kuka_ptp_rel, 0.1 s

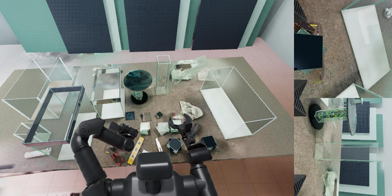R joints 6 -7 -11 -159 -19 72 4, 482 -220 253, 95 18 -24, 18 -98 -1, 108. L joints -124 28 -136 -144 170 -89 90, 383 262 171, 20 55 -81, 94 -35 0, 108. Camera -62 15 1178, 62 -2 -79, -6 -100 -3

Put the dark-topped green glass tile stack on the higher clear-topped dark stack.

L: PTP_REL {A1 -0.30, A2 -0.07, A3 0.25, A4 0.00, A5 0.21, A6 0.07, A7 0.00}
L: GRIP(107.6)
